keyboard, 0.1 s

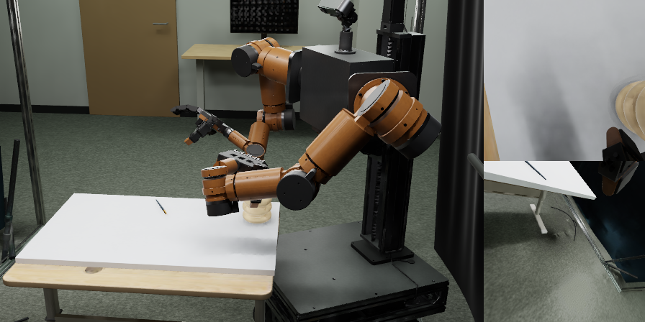R -233 718 2280, -74 61 -29, 35 -2 -93, 150, tips -94 -46 167, -184 -207 115, -160 -231 111, -38 -91 42, -19 -109 35. L 28 780 1787, -2 100 -8, -25 7 97, 140, tips -94 50 165, -173 199 126, -149 223 123, -37 91 43, -18 109 35. Camera 879, 0 34 94, 100 0 0

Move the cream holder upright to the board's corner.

L> f3 w2 x20 thumb 0 4 -2 index 15 -13 12 middle 14 -13 12
